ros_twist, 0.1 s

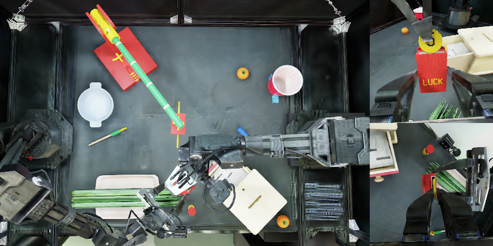R -126 -17 202, -49 5 -87, -59 71 38, 3. L -151 4 145, 61 -74 -30, -77 -64 -1, 49. Camera -6 4 1005, 6 -2 -100, 0 -100 2

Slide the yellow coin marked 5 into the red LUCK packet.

right_twist: {linear: {x: 0.004, y: -0.005, z: 0.012}, angular: {x: 0.00, y: 0.00, z: 0.00}}
right_gripper: {position: 0.000}
left_twist: {linear: {x: 0.000, y: 0.000, z: 0.000}, angular: {x: 0.00, y: 0.00, z: 0.00}}
left_gripper: {position: 0.006}
